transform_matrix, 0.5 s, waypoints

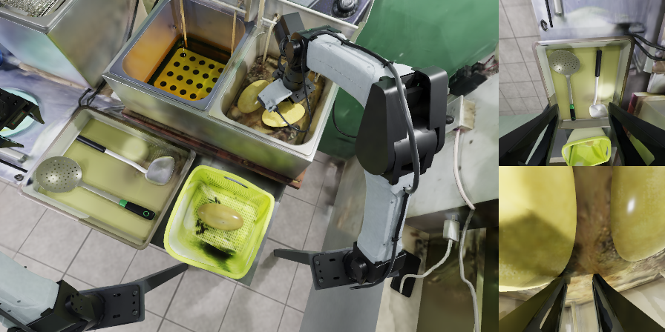R 484 -230 211, 24 -14 -96, 85 52 13, 37. L 413 441 245, 0 3 -100, 84 -55 -1, 68. Camera 88 -12 801, 30 -11 -95, -14 -99 7
right matrix: -0.478 0.846 0.236 0.484 0.844 0.517 -0.144 -0.230 -0.244 0.131 -0.961 0.211; gripper: 0.037
left matrix: 0.547 0.837 0.005 0.413 0.837 -0.547 0.028 0.441 0.026 -0.012 -1.000 0.245; gripper: 0.068

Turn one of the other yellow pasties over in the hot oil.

right matrix: -0.491 0.850 0.191 0.437 0.846 0.517 -0.128 -0.204 -0.207 0.099 -0.973 0.203; gripper: 0.022
left matrix: 0.547 0.837 0.005 0.413 0.837 -0.547 0.029 0.441 0.027 -0.011 -1.000 0.245; gripper: 0.069
